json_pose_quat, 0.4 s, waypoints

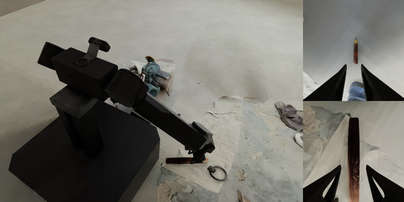R 228 -471 46, -25 41 -88, 85 53 1, 63. L 368 213 43, -10 -8 -99, -63 78 0, 36. Camera -464 -599 1190, 61 36 -70, 52 -85 1
{"right": {"position": [0.228, -0.471, 0.046], "rotation": [0.215, -0.467, -0.849, -0.122], "gripper": 0.063}, "left": {"position": [0.368, 0.213, 0.043], "rotation": [0.060, 0.333, -0.941, 0.024], "gripper": 0.036}}

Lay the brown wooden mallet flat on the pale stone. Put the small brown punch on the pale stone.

{"right": {"position": [0.228, -0.473, 0.026], "rotation": [0.213, -0.471, -0.848, -0.120], "gripper": 0.062}, "left": {"position": [0.363, 0.214, 0.024], "rotation": [0.066, 0.335, -0.940, 0.020], "gripper": 0.035}}
